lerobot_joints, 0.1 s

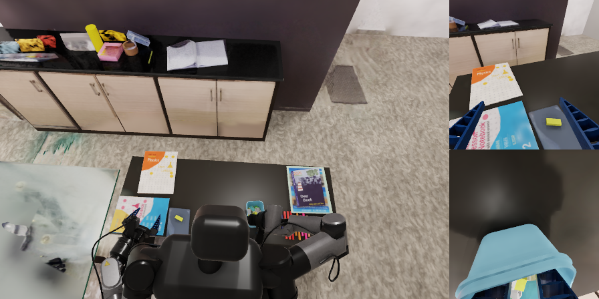R joints -53 -74 87 -122 143 -44 -3, 301 -193 18, 26 20 -94, 2 98 21, 24. L joints 53 13 27 -134 -68 -42 -9, 247 312 206, 93 -27 -26, -28 -96 1, 101. Camera -110 -42 1379, 53 1 -85, 5 -100 1
{"right_j1.pos": -53.2, "right_j2.pos": -74.1, "right_j3.pos": 87.5, "right_j4.pos": -122.3, "right_j5.pos": 142.7, "right_j6.pos": -44.1, "right_j7.pos": -3.3, "right_grip.pos": 24, "left_j1.pos": 52.6, "left_j2.pos": 13.0, "left_j3.pos": 26.7, "left_j4.pos": -134.1, "left_j5.pos": -67.9, "left_j6.pos": -42.2, "left_j7.pos": -9.4, "left_grip.pos": 100}

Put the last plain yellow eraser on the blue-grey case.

{"right_j1.pos": -53.2, "right_j2.pos": -74.1, "right_j3.pos": 87.5, "right_j4.pos": -122.3, "right_j5.pos": 142.7, "right_j6.pos": -44.0, "right_j7.pos": -3.3, "right_grip.pos": 22, "left_j1.pos": 52.6, "left_j2.pos": 13.0, "left_j3.pos": 26.7, "left_j4.pos": -134.1, "left_j5.pos": -67.9, "left_j6.pos": -42.2, "left_j7.pos": -9.4, "left_grip.pos": 100}
